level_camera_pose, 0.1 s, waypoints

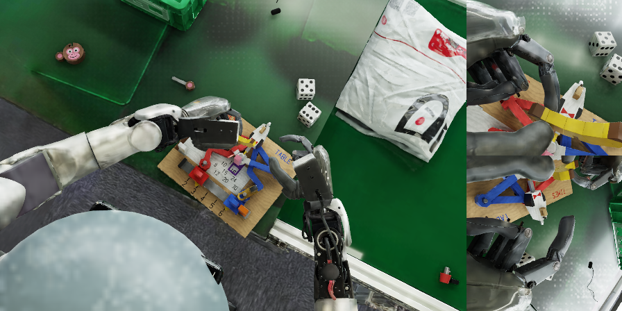R 93 955 279, -87 18 46, 46 -3 89, 36, tips 93 96 104, 39 147 135, 15 103 70, -4 109 76, -20 104 68. L 8 1025 332, 61 67 -43, -54 -5 -84, 9, tips 90 -113 94, 40 -129 128, 15 -102 70, -3 -112 70, -17 -107 70. Camera 1157, 0 96 27, 100 0 0
R523739320413518546546497589036t500500500i500500500m500500500r500500500l500500500 L502756333561567457446495416009t500500500i500500500m500500500r500500500l500500500

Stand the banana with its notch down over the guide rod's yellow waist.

R528741315413530540541497591041i500499500 L502758333552576462445496417000
